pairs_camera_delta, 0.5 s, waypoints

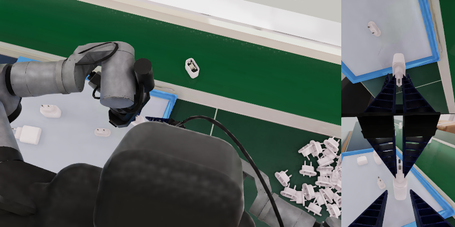R -75 32 1086, -76 -46 47, 60 -77 22, 46. L -94 7 1061, 0 28 96, 60 -77 22, 12. Camera 1167, 0 -28 -96

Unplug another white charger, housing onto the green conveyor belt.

R: position x=-20 y=-13 z=+13 rotation rx=+0.1 ry=+0.3 rz=-0.2 grip=+1 | L: position x=+0 y=+0 z=+0 grip=-12
